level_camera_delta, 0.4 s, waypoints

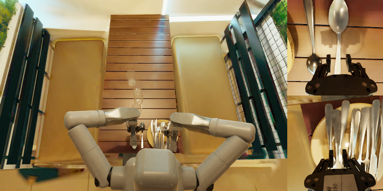R 197 1143 170, -1 99 -17, -100 0 7, 18. L -55 1177 207, 1 98 -18, -100 0 -6, 31. Camera 1231, 1 92 39, 100 -1 0

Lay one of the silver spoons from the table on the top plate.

R500483502500500500499 L500500500500500500501
